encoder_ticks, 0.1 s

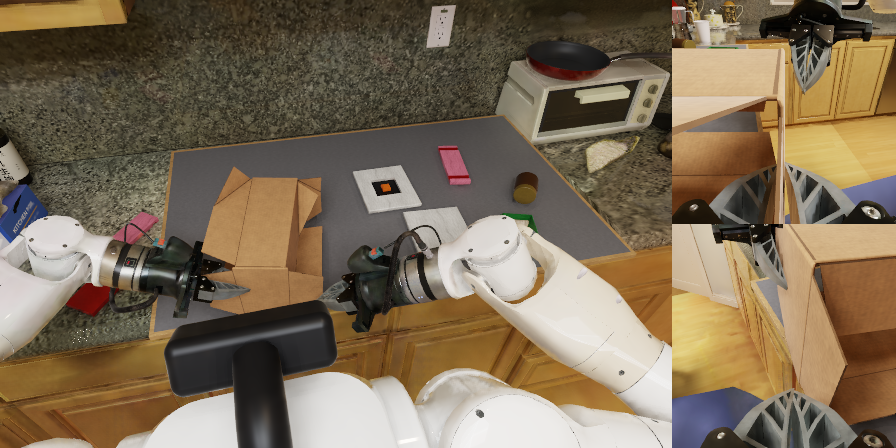R joints 39 20 -36 -139 61 35 43, 302 -95 145, 32 78 -53, 92 -39 -1, 0. L joints 34 -29 -31 -95 -56 8 -74, 355 36 145, -20 -92 -33, -98 20 1, 3. Camera -118 -31 735, 71 -14 -69, -19 -98 0
2494,2272,1636,468,2738,2451,2539,0,2438,1720,1697,962,1405,2135,1206,3

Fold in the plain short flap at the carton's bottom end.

2504,2223,1619,510,2754,2428,2530,0,2438,1720,1697,962,1405,2135,1206,0
